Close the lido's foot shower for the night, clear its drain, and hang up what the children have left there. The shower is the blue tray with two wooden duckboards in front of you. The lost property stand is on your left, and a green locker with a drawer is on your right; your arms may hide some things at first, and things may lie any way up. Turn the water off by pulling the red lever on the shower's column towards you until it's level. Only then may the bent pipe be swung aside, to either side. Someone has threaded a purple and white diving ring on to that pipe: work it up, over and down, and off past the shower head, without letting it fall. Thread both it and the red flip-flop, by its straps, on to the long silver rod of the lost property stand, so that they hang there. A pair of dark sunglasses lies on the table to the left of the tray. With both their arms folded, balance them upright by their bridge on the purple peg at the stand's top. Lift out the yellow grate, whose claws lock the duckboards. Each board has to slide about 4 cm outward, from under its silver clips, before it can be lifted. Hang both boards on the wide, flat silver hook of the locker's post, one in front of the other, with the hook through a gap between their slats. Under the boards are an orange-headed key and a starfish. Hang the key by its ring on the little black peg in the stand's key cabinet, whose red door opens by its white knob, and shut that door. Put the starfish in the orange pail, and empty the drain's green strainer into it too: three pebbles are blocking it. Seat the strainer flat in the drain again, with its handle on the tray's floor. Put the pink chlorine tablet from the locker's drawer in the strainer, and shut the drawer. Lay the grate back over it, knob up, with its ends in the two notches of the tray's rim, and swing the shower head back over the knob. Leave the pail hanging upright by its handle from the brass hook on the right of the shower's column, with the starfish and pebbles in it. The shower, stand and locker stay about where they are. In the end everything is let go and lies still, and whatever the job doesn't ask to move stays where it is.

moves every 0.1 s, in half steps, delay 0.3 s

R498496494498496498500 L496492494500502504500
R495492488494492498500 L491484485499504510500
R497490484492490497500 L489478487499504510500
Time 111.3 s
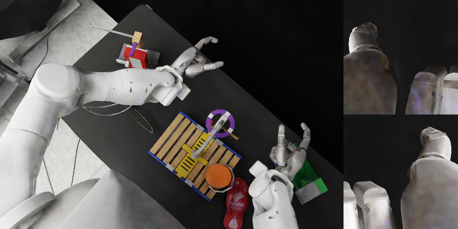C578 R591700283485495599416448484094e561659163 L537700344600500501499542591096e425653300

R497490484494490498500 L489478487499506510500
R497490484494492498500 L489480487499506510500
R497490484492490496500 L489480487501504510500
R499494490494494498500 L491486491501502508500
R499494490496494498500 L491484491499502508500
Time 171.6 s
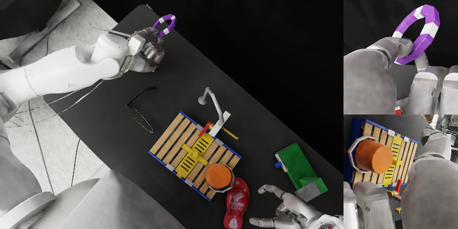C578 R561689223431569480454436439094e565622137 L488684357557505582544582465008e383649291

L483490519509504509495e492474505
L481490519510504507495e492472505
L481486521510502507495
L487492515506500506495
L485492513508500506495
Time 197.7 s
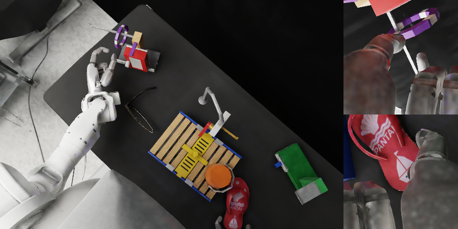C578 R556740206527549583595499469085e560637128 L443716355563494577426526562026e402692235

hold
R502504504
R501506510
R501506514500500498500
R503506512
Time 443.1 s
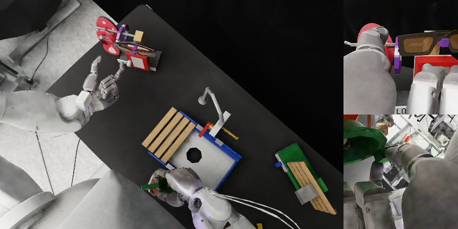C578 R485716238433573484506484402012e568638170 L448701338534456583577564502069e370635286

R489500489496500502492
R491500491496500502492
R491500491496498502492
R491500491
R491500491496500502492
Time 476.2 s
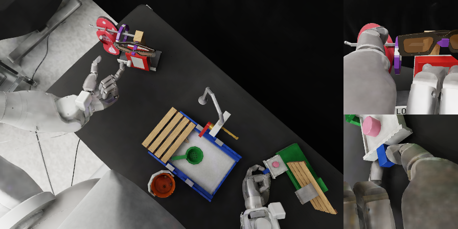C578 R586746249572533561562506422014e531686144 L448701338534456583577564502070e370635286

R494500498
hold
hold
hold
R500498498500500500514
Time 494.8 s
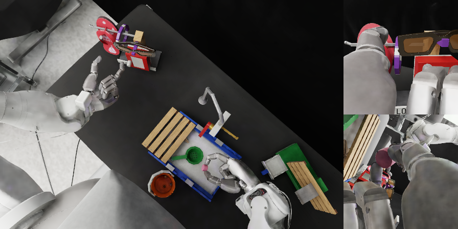C578 R527716253412548504480471406019e552671150 L448701338534456583577564502070e370634286

R493508512508488466490
R495508512506490466490
R495508512506490464490
R495506512508490464490
R495506512508490464490
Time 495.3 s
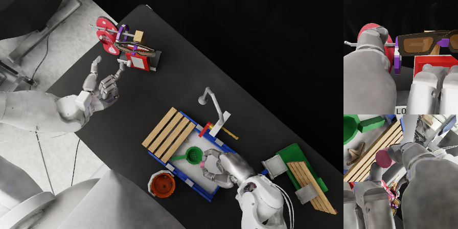C578 R526719256433574500482484403019e554668152 L448701338534456583577564502070e370634286

R495508512506488464490e511488515
R493508514506488466490e511488517
R495506514508490466490
R493506512508490466490
R496504508503494480490
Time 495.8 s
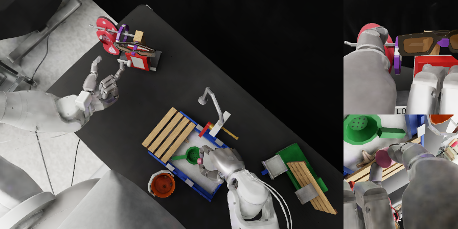C578 R524721259462592499489495401019e556666155 L448701338534456583577564502070e370634286

R498504506503494482490
R497506508506492476490
R496504508503494478490
R496504506503494480490e515478519
R496504506503494480490e519472521
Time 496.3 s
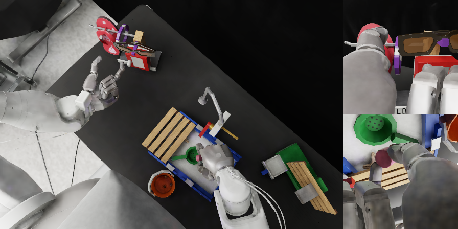C578 R523723261485599503497502400019e557665158 L448701338534456583577564502070e370634286

R499502508505496480490
R499502508503496484490
R498504506503494486490
R498502506503494484490e515474523
R498502506503496482490e518466529
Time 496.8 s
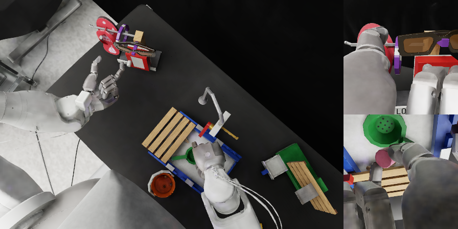C578 R522724263503600505502505400019e559662163 L448701338534456583577564502070e370634286

R499500510505496482490
R498500506503496490490
R498502504503496490490
R498504504503496484490e510472529
R498504506503494482490e512464537
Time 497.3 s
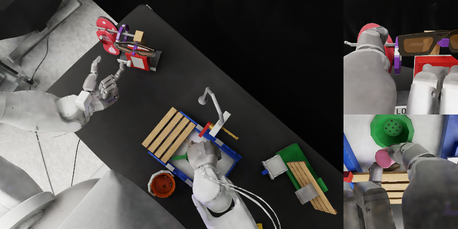C578 R521725264516598509508508401019e561657168 L448701338534456583577564502070e370634286

R501496512505494482490
R498500504503496490490
Re503484514
Re505484512
R500496504
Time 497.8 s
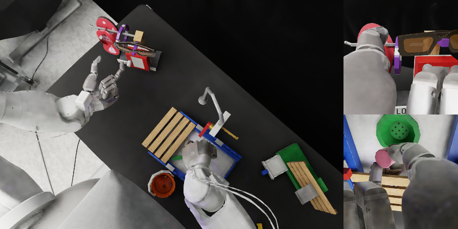C578 R521726265528595512513509401019e562654173 L448701338534456583577564502070e370634286

hold
hold
hold
hold
R498510498
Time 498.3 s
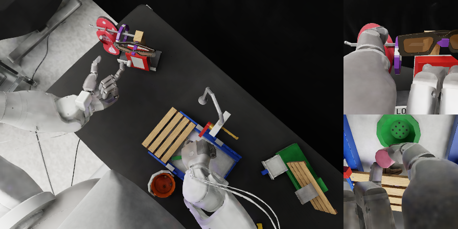C578 R521726265529595513513509401019e563652175 L448701338534456583577564502070e370634286

R496518498
R496510500e503484518
R498510500e505478522
R502510504
R500512500
R500512500
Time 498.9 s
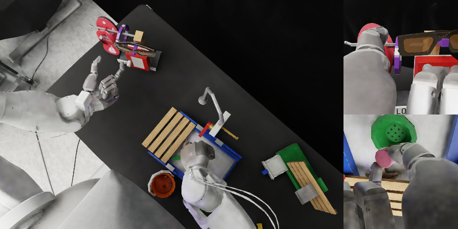C578 R520729265529595512514509401019e563651177 L448701338534456583577564502070e370634286

R500514502e499490516
R498512502e501486520
R500508502
R500508500
R500508500
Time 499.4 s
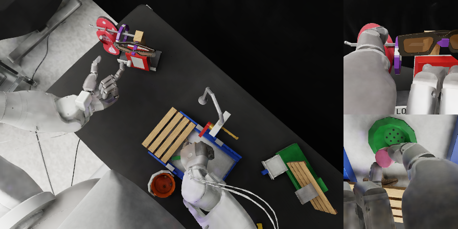C578 R520733265529595512514509401018e563650179 L448701338534456583577564502070e370634286

R500508502
R500506502
R498506500e499490514
R498506500e499490514
R500504504
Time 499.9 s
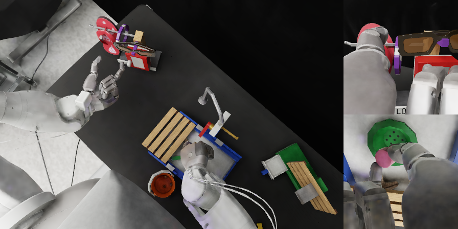C578 R520735265529595512513509401018e562650181 L448701338534456583577564502070e370634286

R500508502
R500508500
R500506500
R500506500
R500508500
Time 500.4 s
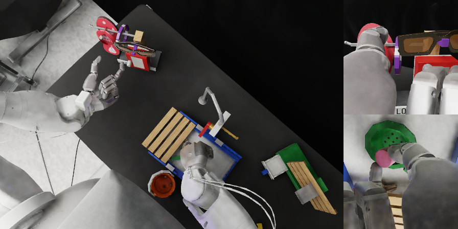C578 R520737265529595512513509401018e562649183 L448701338534456583577564502070e370634286

R500504502
Re499492510
Re499492508
hold
hold
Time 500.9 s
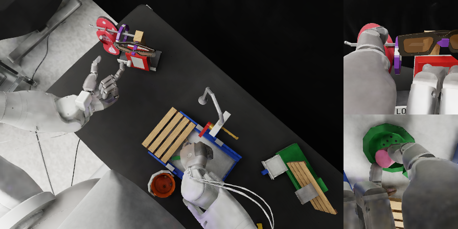C578 R520738265529595512514509401018e562650183 L448701338534456583577564502070e370634286

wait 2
R500500500500500500514
R502500500
R502500498500500500511
R502500498
hold
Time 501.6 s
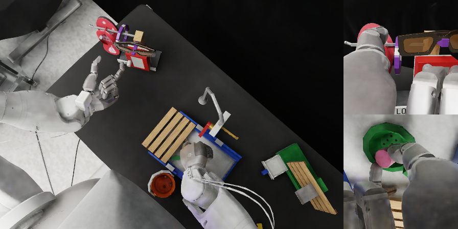C578 R520738265529595512514509401025e562649184 L448701338534456583577564502070e370634286

hold
R500488500
R500476500
R502472500
R502476500
R502476500
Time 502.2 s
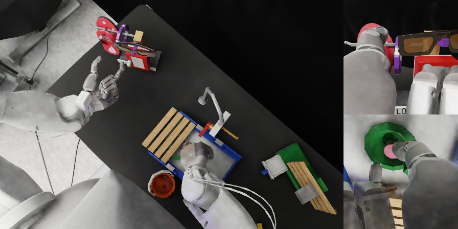C578 R520735265529595513514509401027e562647183 L448701338534456583577564502070e370634286

R502472498
R502472500
R502476500
R500488500
hold
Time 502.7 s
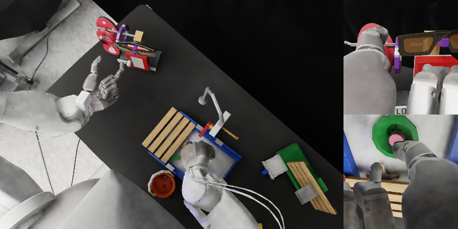C578 R520728265529595513514509401027e564644182 L448701338534456583577564502070e370634286

hold
hold
R511502491498502496500
R519504483498502494500
R521504481498502494500
R521504481
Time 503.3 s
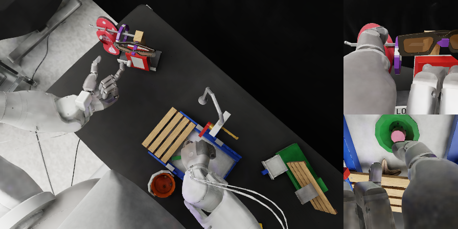C578 R521727264530595512513508401027e565643181 L448701338534456583577564502070e370634286

R521504481498502494500
R519504481498502494500
R519504481498502494500
R515502489
R515500489498500496510
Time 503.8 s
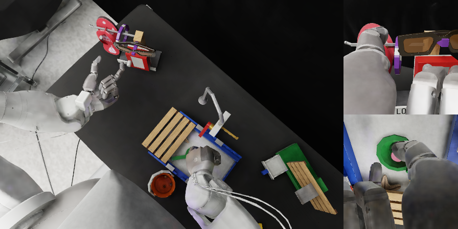C578 R527728259535593510512506401027e566642177 L448701338534456583577564502070e370634286

R519502485498500496510
R521502483498502496505
R521502481498502496500
R523502481498502494500
R519502485
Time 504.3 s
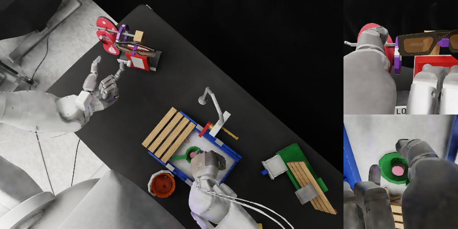C578 R531729255538592508511504401036e567640174 L448701338534456583577564502070e370634286

R519500487498502496517
R521500485498502496517
R523500483498500496508
R523500483498500496500e504480496
R517500489498502496500e502482502
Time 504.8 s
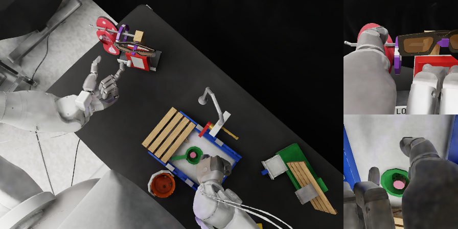C578 R537729251543590506509502400051e568638171 L448701338534456583577564502070e370634286

R517496491498502496519
R521498485498502496519
R523498485498502496509
R523498485498500496500
R525498486498500496516
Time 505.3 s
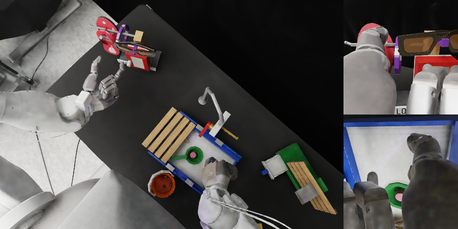C578 R542729247546589504508500400069e568635169 L448701338534456583577564502070e370634286

R523500485498502496516e502482498
R523500487496502496508e502480502
R523498489496502496500
R521498487
R521500487498502496506
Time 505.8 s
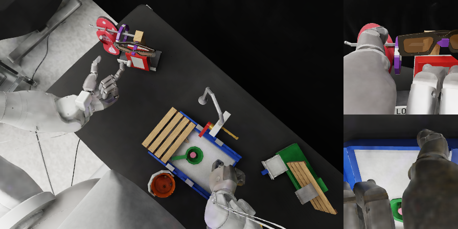C578 R548728243549587501507497400085e569632166 L448701338534456583577564502070e370634286

R523500487498502494506
R525500488496502494500e502482502
R525500488496502496500e502480506
R525498492498502496500
R525500490496502496500
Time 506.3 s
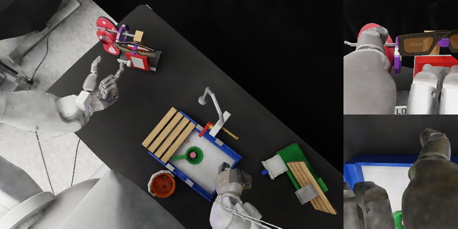C578 R555729239553585497505494400091e569630164 L448701338534456583577564502070e370634286

R517500491
R519500491498502496500
R523502489496502496500
R525504490494502496500e499486510
R527504490496502494500e499484514
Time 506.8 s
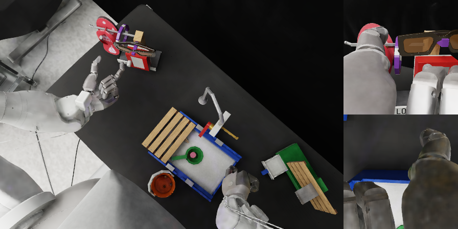C578 R560729237556583494503491400091e569627164 L448701338534456583577564502070e370634286

R525502492496502494500
R523504491496502496500
R523504489496502496500
R516502493
R514504495498502498500
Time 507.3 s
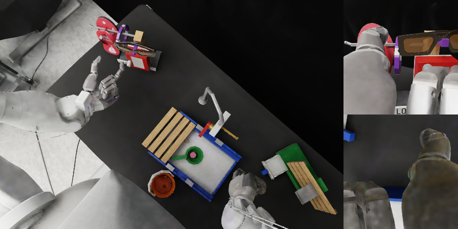C578 R567730234560580490500487401091e569624165 L448701338534456583577564502070e370634286

R516504493496502498500e499490514
R514504493e499488516
R514502499498500496500
R512504497
R510504495498502498500
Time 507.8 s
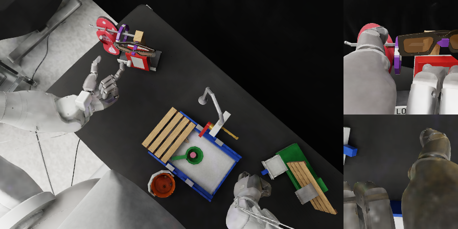C578 R572731232561578487498484401091e569623166 L448701338534456583577564502070e370634286

R510504495
R510504497498500498500
R508502497
R506502496498500500500
R506502498498502500500e499492514
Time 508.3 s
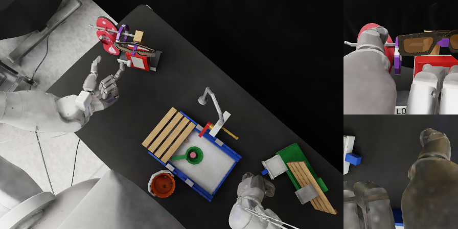C578 R575731231563576485497483402091e569623167 L448701338534456583577564502070e370634286

R506502498498502498500e499492516
R506502500
R506502496
R506502496498500500500
R508502499
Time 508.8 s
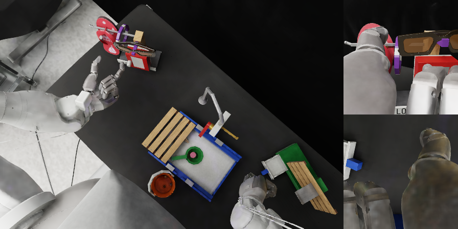C578 R577732230564575483496481402091e569622169 L448701338534456583577564502070e370634286

R506502498498500498500
R506502496
R506502496
R504502498
hold
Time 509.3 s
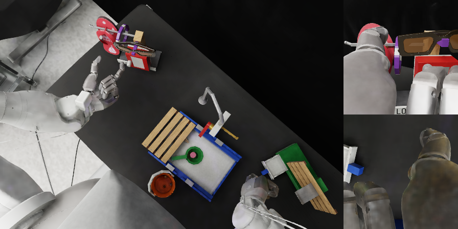C578 R579732230565574482496480402091e569622169 L448701338534456583577564502070e370634286

hold
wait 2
R506512502
R510522505
R510524507
R508518504
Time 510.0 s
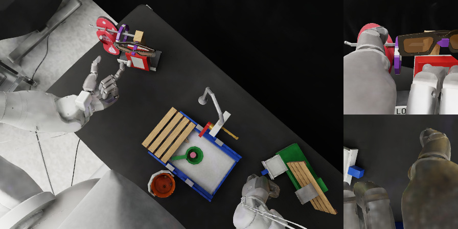C578 R580734229565574482495480402091e569623170 L448701338534456583577564502070e370634286

R510514507
R517514511
R511512509
R513504509
R521500511e497494520
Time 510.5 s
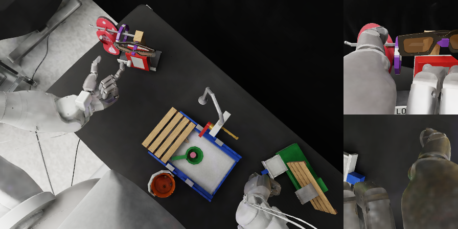C578 R583739231565574482495480402091e569626173 L448701338534456583577564502070e370634286

R523500513e497494520
R523498515
R523498513
R523500513
R517500509
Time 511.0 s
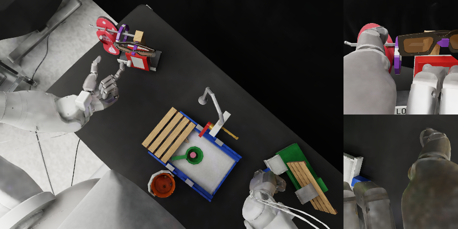C578 R589739234565574482496480402091e568626176 L448701338534456583577564502070e370634286

R517500509
R521500513e495498520
R523500513e495498522
R513498511
R512500507
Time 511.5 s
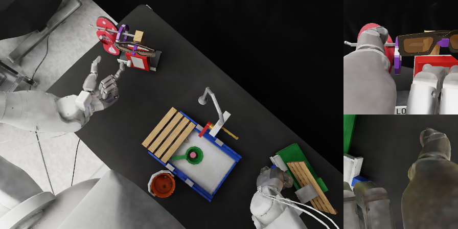C578 R595740237564574482495480402091e568626178 L448701338534456583577564502070e370634286

R515500509
R510500507
hold
R490496495
R483492491
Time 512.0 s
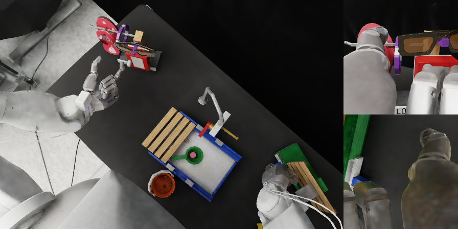C578 R598739239565574482496480402091e567626180 L448701338534456583577564502070e370634286

R485490491
R486492493
R487488491
R485482491
R483482491
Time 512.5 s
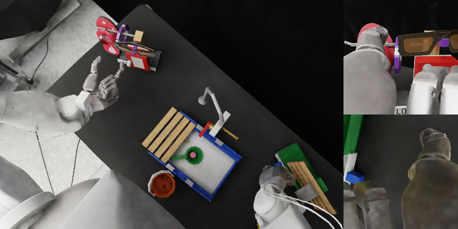C578 R594738237564574482496480402091e567624179 L448701338534456583577564502070e370634286

R490490493
R492488494
R486482493e500482498
R483482491e500482496
R490488495
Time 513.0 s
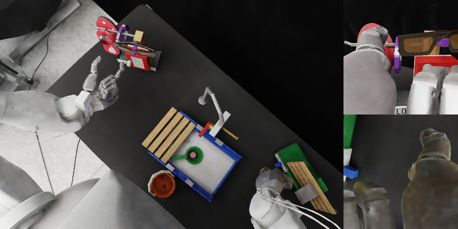C578 R590734235564575482496480402091e568621177 L448701338534456583577564502070e370634286

R500496498
hold
hold
hold
L506506492502506504500
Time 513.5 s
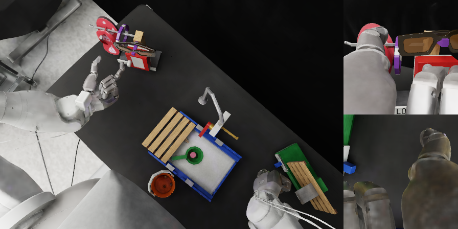C578 R588732234564574482496480402091e568619176 L448701338534456583577564502070e370635286

L513514483505514508500
L513516481507516508500
L511514483507514508500
L513514481507514508500
L513516481505516508500
L513516481505516508500
L513514483507514508500
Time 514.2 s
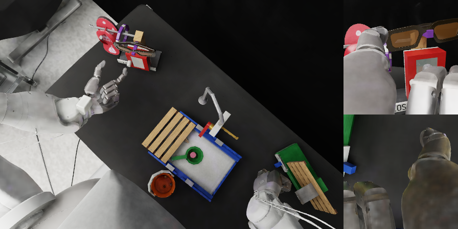C578 R588732234564574482496480402091e568619176 L451704333548453574572570497070e371636286

L513514483507514508494
L513516481507516508494
L513516481507516510500
L511514483505514508500
L513512483505516508488
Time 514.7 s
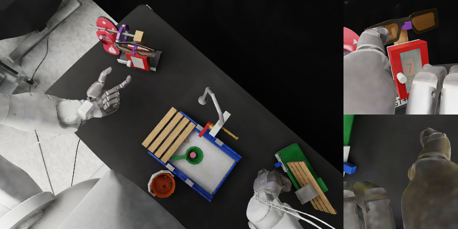C578 R588732234564574482496480402091e568619176 L455708329562453563565576492066e371638285

L515514481507516508488
L513514481507516508500
L513514481505514508500
L513514483507514508486
L513514481507516508486
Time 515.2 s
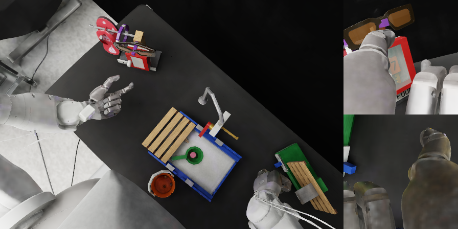C578 R588732234564574482496480402091e568619176 L458712323575456550556582488053e371640285

L513514481507516510500
L513514483505514508500
L513514483505514508492
L513514481507516508492
L513514481507516508500
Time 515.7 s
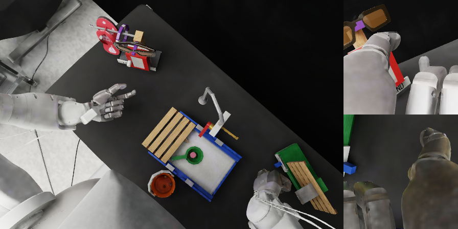C578 R588732234564574482496480402091e568619176 L461716319584460536547587486039e372641285

L513514483507516508500
L513514483507516508500
L513514481507516508500
L513514481507514508500
L513514483505514508500
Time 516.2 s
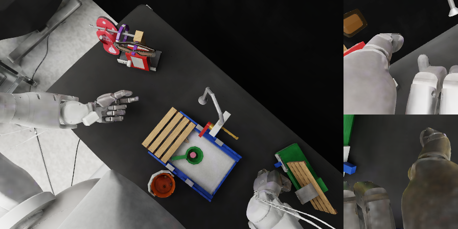C578 R588732234564574482496480402091e568619176 L465720314592465519538592486031e373643286

L513514483505516508500
L513514483507516510500
L513514481507516510500
L513512483507514508500
L513514483507514508500
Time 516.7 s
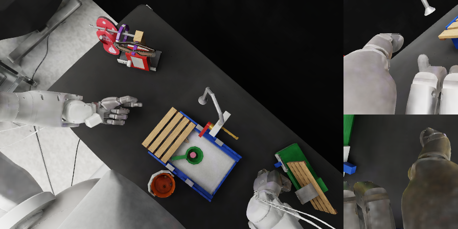C578 R588732234564574482496480402091e568619176 L468724309596473504527595487031e374645286

L515514481507516508500
L515514481505516508500
L513514483505514508500
L507506490504508504500
L506506492504508504500
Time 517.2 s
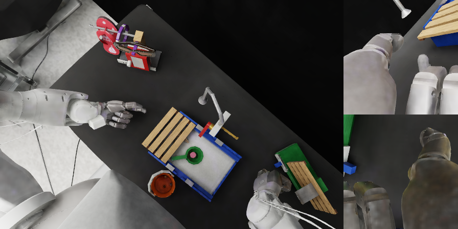C578 R588732234564574482496480402091e568619176 L472727304598481488517598490031e375646286

L509510489506510506500
L511510487506510506500
L509508489504510504500
L507506490504508504500
L507506490504508504500
